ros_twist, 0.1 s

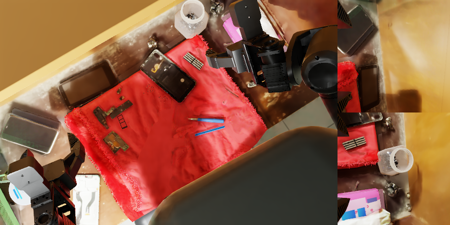R 341 -258 139, 56 -5 -83, -9 -100 0, 91. L 359 226 150, 80 -15 -58, -17 -99 2, 94. Camera 157 24 919, 14 -9 -99, -53 -85 0

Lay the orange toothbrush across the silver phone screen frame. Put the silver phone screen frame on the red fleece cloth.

right_twist: {linear: {x: -0.094, y: -0.065, z: -0.028}, angular: {x: 0.10, y: -0.06, z: -0.87}}
right_gripper: {position: 0.049}
left_twist: {linear: {x: -0.111, y: 0.025, z: -0.012}, angular: {x: 0.08, y: 0.17, z: -0.19}}
left_gripper: {position: 0.094}
